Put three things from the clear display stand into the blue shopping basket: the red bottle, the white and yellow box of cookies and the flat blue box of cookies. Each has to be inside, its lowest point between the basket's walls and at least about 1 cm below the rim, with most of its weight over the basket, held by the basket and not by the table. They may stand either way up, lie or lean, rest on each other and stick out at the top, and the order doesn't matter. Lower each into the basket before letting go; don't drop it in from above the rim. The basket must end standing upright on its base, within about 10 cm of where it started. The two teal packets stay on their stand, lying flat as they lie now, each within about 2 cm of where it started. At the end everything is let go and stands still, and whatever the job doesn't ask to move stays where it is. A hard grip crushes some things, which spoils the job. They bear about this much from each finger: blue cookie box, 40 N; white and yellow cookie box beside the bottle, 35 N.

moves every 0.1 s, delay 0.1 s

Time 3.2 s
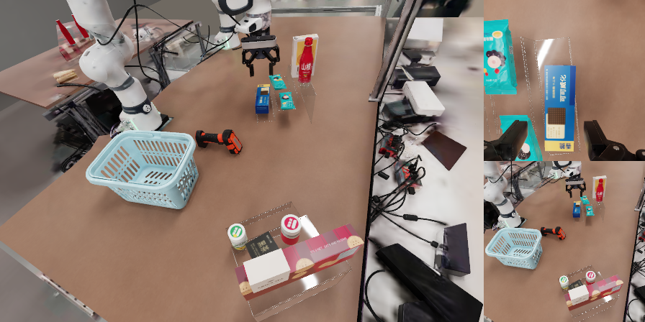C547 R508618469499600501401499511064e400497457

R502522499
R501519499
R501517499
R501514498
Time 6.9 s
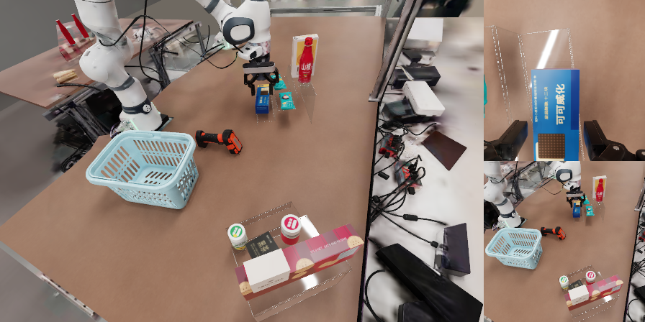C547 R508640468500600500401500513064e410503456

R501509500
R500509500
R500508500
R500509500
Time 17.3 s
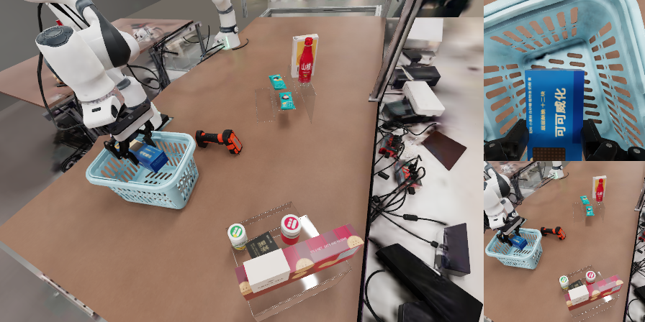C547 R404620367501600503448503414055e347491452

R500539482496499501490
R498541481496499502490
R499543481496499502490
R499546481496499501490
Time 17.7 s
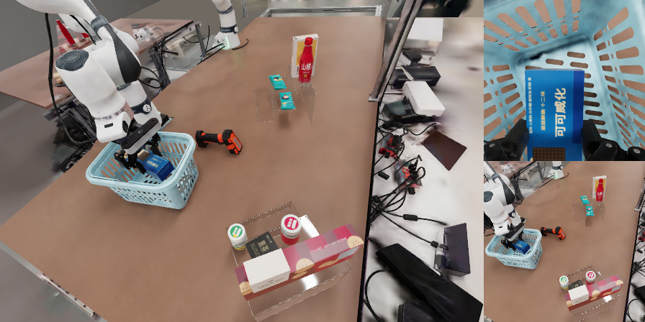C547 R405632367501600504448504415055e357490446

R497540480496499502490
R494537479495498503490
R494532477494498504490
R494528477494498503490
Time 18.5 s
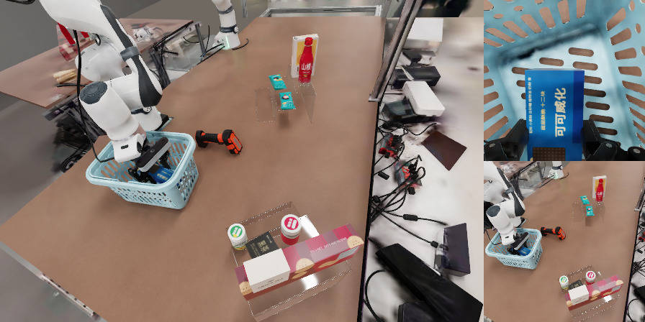C547 R405650368502600505448505415055e379493437

R496512476494498503490
R495511476494498503490
R495511476495499502490
R495509477495499502490
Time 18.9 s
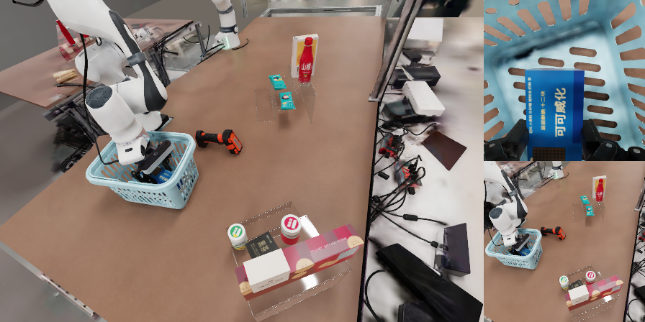C547 R406654368502600504448505415055e383494435

R495506476495499502514
R495504476495498502509
R496502477495498502509
R496501477495498502505
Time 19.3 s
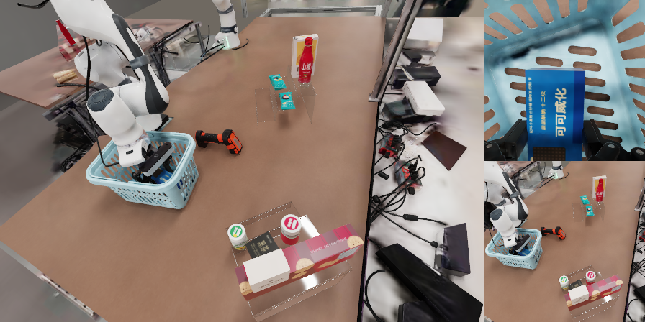C547 R405655368501600505448505415059e385495434

R496501478495499502500
R496501479495499502500
R496502479495499502500
R496502479495499502500
R496502479495499502500
R495502479495499502500
R495501479495499502500
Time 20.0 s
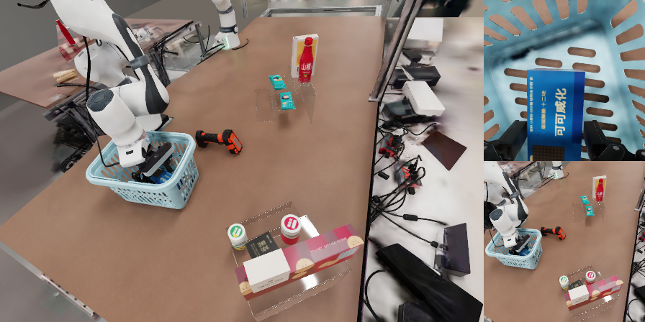C547 R406655367502600504448504415064e386495434

R496502482496499502500
R496502484497499502500
R497502485497499502500
R497501486497499502500
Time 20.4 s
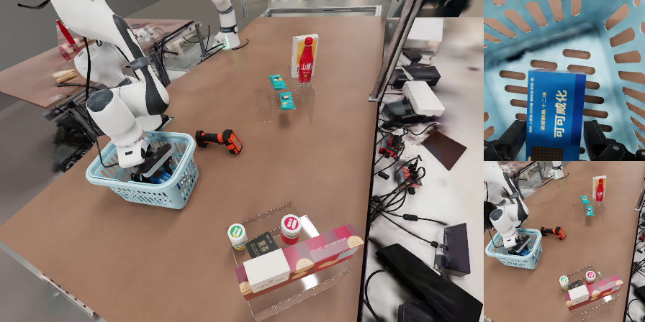C547 R405655366501600503448503415064e386495434

R497501486497499502500
R497501486497499502500
R497501487497499502500
R497501487497499502500
R497501487497499502500
R497501487497499502500
R497501487497499502500
R496501488497499502500
R496501491
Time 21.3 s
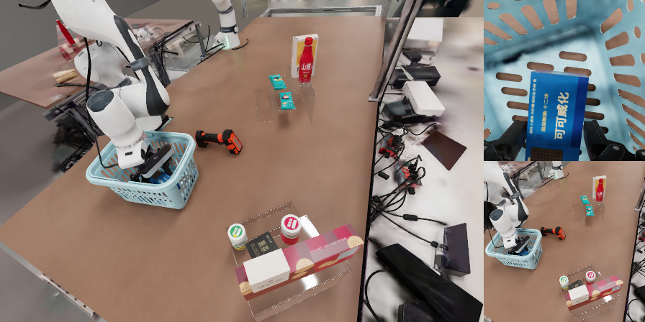C547 R405655364501600501448501414064e387496434

R497501495
R498500497
R498500498
R498500498
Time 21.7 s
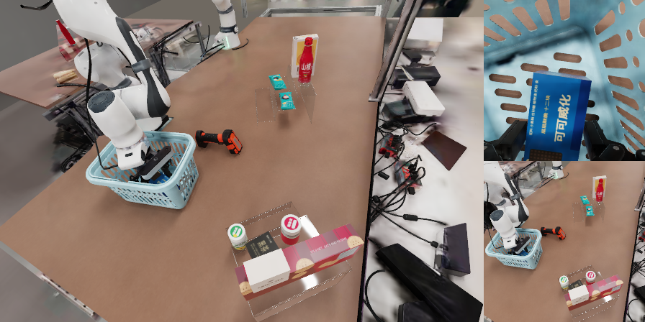C547 R405656363500600500448500414064e388496433

R498500499
R498500499
R499499499
R499499499
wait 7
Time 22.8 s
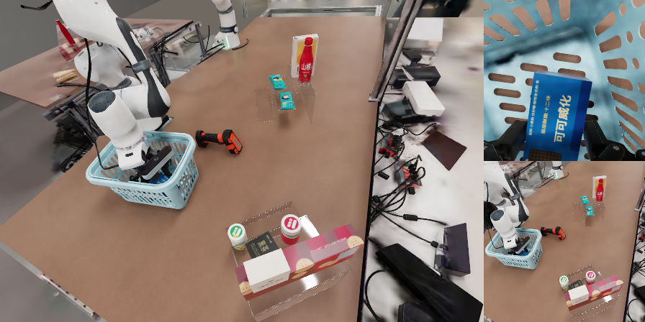C547 R405656362499600500449499414064e388496433

hold
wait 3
R501487510500505499500
R502474520500510499500
R502451520501509498500
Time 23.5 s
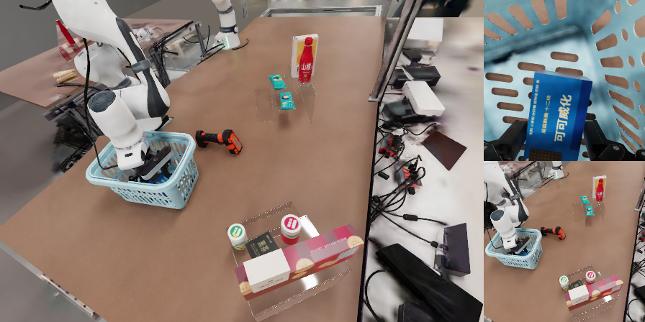C547 R403655362497600499448498415064e386496434

R506432522502507496500
R508420521504505493500
R507413518504503492500
R507411517504502493500
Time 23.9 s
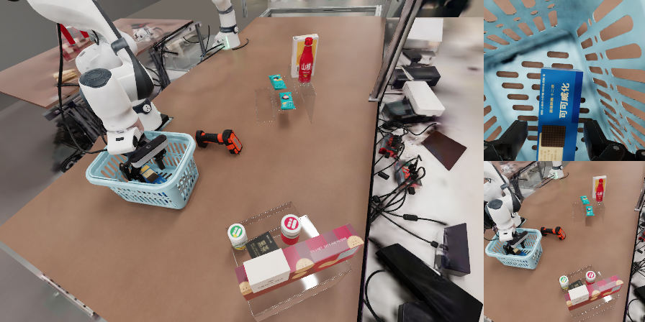C547 R403639362494600497443494418064e366491441

R509412516503501495500
R522420523502500496500
R533429531501499497500
R540449536
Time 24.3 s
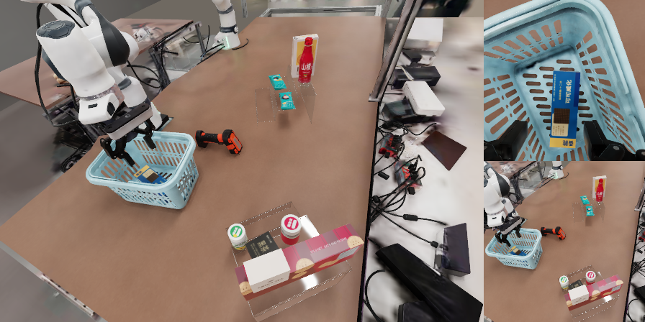C547 R405617363500600498442498419064e344491452

R541466538
R540479539503498499500
R531489532504498500500
R532491533505499499500
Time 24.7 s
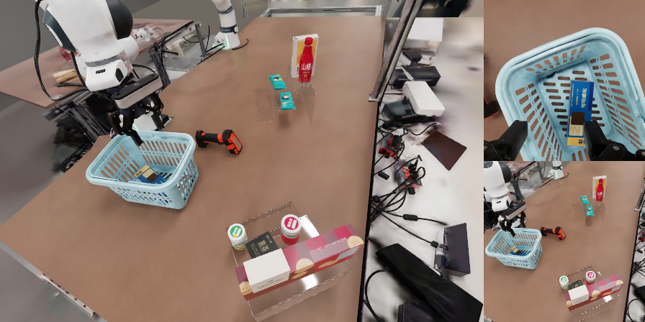C547 R418602370502600494443496418064e338493457

R535490535505499499500
R541487538505499498500
R534489534505498499500
R534488535505498499500
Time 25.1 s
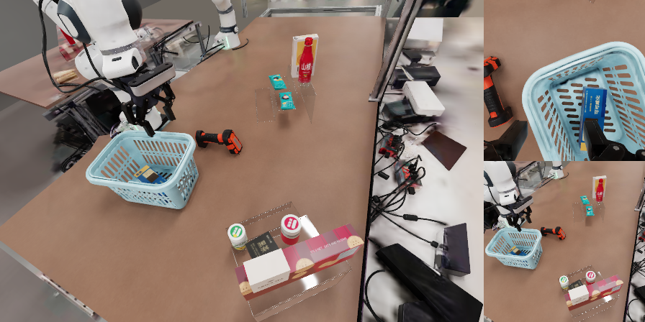C547 R427600376504600493443496418064e339493457

R535488535505499499500
R539487538504499499500
R532490533504499500500
R533491534505498500500
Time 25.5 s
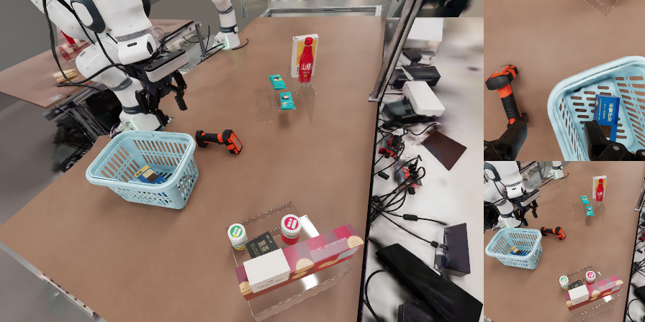C547 R437596382506600492444497417064e340492457

R535491534505498501500
R539490536505499501500
R533493531505499501500
R534493532505499502500
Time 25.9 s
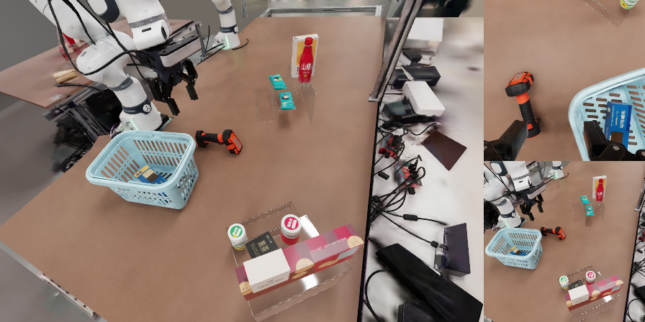C547 R447592388508599492445498416064e341492456

R535493533505499502500
R540491536504499501500
R533494532504499502500
R534494533504498502500
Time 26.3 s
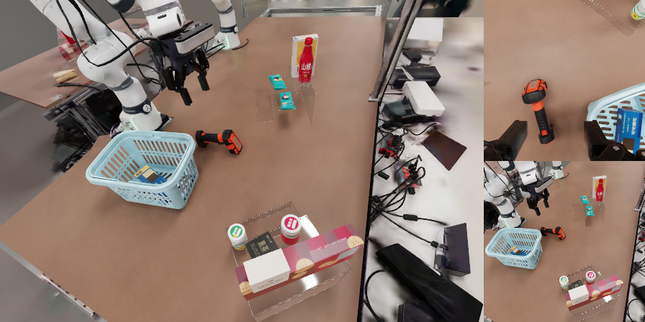C547 R456588394510599491446498416064e345491455

R535493533505498502500
R540491536505498502500
R532494531505499502500
R534494532504499502500
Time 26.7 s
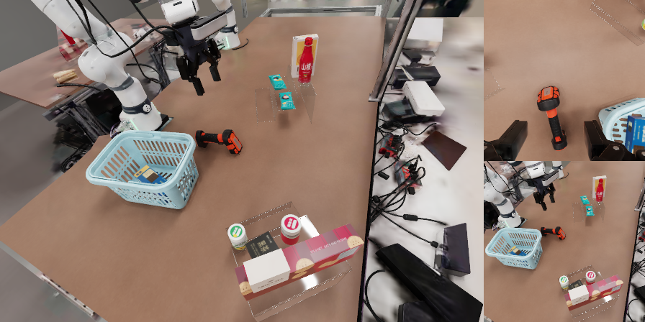C547 R466585400512599490447498415064e350490455

R535494534504499502500
R540492537504499502500
R532495533504499502500
R533495533504499503500
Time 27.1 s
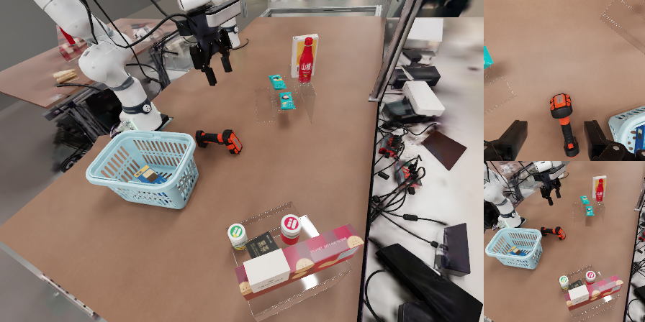C547 R476581405514598489447498415064e355489454

R535495534505499503500
R539492537505498502500
R532495533505498503500
R533495534504498503500
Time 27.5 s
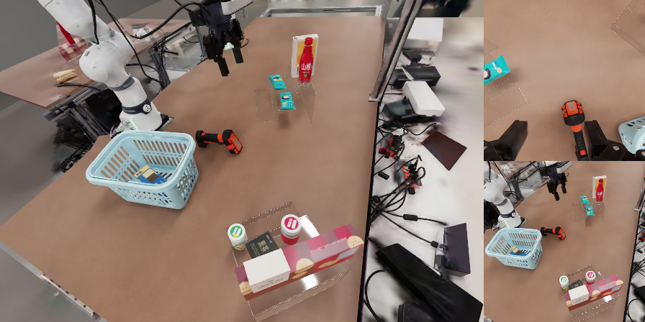C547 R486578411515598489448498414064e361489454

R535495535504499503500
R539493538504499502500
R532496534504499503500
R533497535504499503500
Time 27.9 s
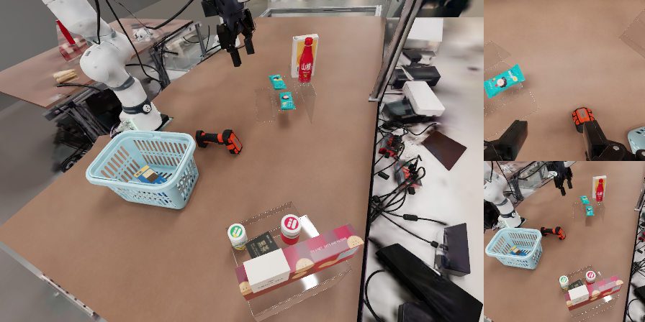C547 R495575417517598488449498414064e367489454

R535498535504498503500
R540497538504498503500
R532499534504498503500
R534500536504499503500
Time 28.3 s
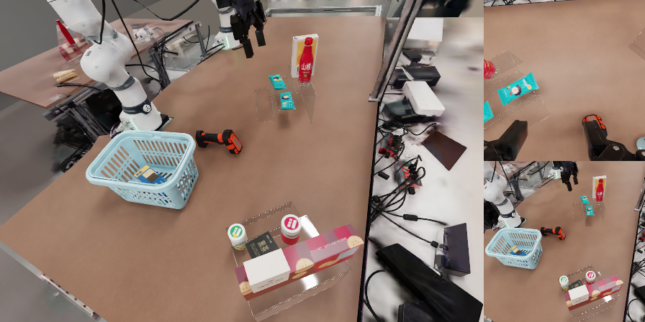C547 R505572423518598488450498413064e374489454

R536501537504499503500
R540501540504499503500
R533502536504498503500
R534504537504498503500
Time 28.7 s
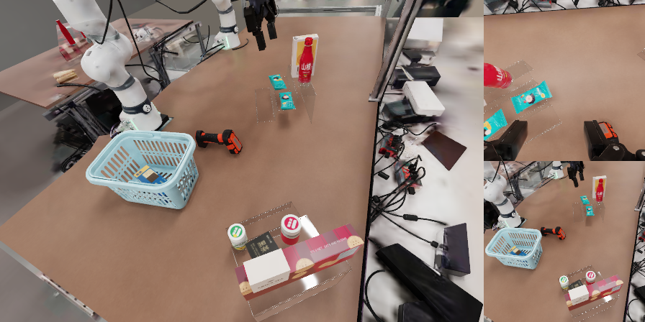C547 R515570428520597487451499413064e382490455

R536505538503498503500
R540505540503498503500
R532506536503499503500
R534508536503499503500
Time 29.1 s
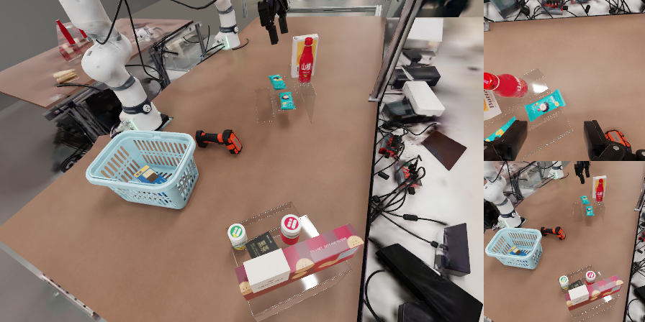C547 R524569434521597487452499412064e389492455

R536509536502499503500
R538509537502498503500
R532509534502498503500
R529510532502498504500
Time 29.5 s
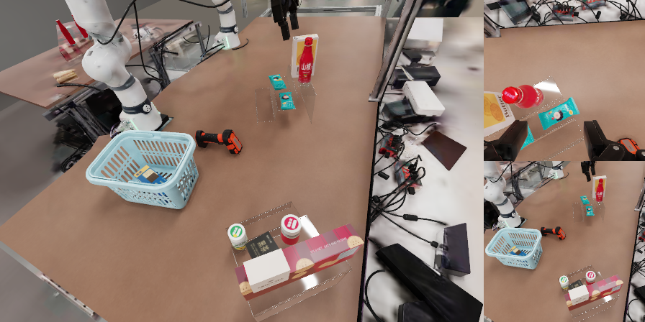C547 R535570441523597488452500412064e398496456

R525510529501499504500
R522510527501499504500
R519509526501499503500
R516509524501498503500
